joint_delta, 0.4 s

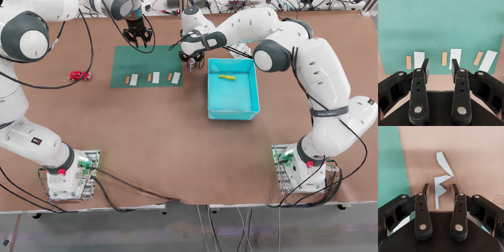R joints 37 55 4 -74 -5 129 46, 571 -46 14, 0 0 -100, -3 -100 0, 41. L joints -23 22 -7 -104 3 126 -31, 557 205 185, 0 0 -100, -1 -100 0, 36. Camera -305 -22 1028, 43 0 -90, -3 -100 -2

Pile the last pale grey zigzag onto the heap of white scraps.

R499497500492501503500499 L500500500500500500500499
